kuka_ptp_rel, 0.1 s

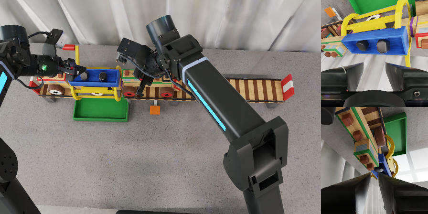R joints 27 137 121 -45 -26 -36, 476 75 222, 19 58 -79, -94 35 3, 13. L joints 12 129 103 -46 36 28, 506 257 202, 37 -53 -77, 43 83 -36, 41. Camera 150 3 845, 33 1 -94, -1 -100 -1

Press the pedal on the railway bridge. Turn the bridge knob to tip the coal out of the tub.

R: PTP_REL {A1 0.25, A2 -0.93, A3 -2.02, A4 1.42, A5 1.16, A6 1.24}
R: GRIP(0.0)
L: PTP_REL {A1 -0.09, A2 -0.23, A3 -0.58, A4 1.74, A5 -0.89, A6 -4.63}
L: GRIP(40.2)
